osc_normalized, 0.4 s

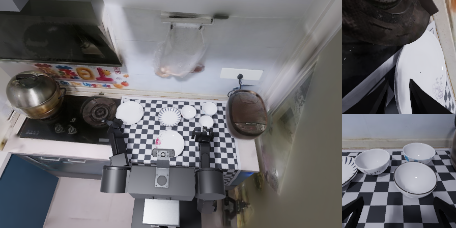R 448 -223 109, 93 2 -36, 1 -100 -2, 99. L 516 384 40, 77 4 -64, 58 -45 68, 30. Camera -192 -45 1345, 52 3 -85, 6 -100 0

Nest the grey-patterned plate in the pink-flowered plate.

[0.000, 0.000, 0.000, 0.000, 0.000, 0.000, -0.98, 0.031, 0.003, -0.025, 0.011, 0.004, 0.004, 1.00]
